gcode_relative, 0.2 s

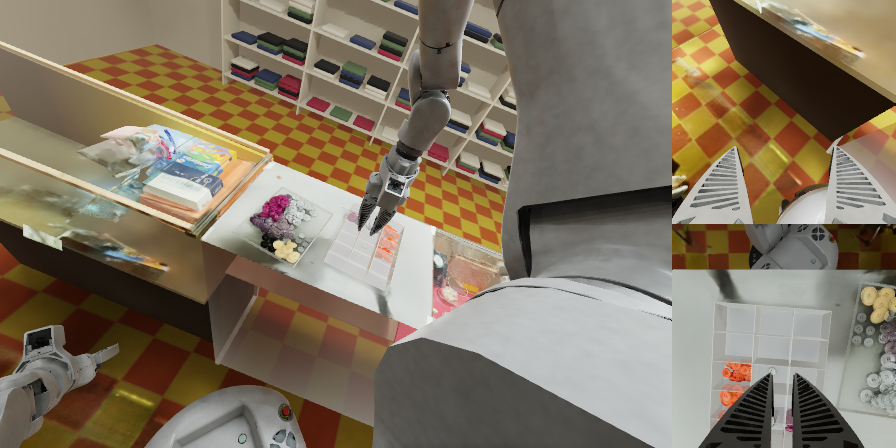R 380 -461 87, -1 1 -100, 72 70 0, 26. L 438 223 -247, 49 0 -87, -2 -100 -1, 119. Base. Head -34 51. Camera 60 -12 586, 50 -52 -70, -48 -83 27

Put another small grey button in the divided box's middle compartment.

T1 G91 G1 X35.0 Y61.6 Z-5.5 A0.5 B0.6 C13.5 S25.8
